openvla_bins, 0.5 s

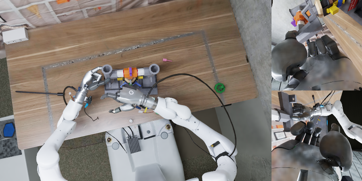R -128 62 1078, -81 27 51, 46 84 29, 61, tips -58 -124 241, -56 -200 240, -11 -127 172, 11 -127 167, 23 -134 139. L -140 -76 1169, 100 -9 2, -9 -92 37, 37, tips -74 141 220, -75 192 222, -32 148 127, -13 151 125, 2 166 111. Camera 1384, 0 -16 -99

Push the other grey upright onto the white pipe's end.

128 128 128 128 128 128 161 128 128 128 128 128 128 128 128 128 128 128 128 128 128 128 128 127 129 167 125 127 0 128 128 128 128 128 128 128 128 128 128 128 128 128 128 128
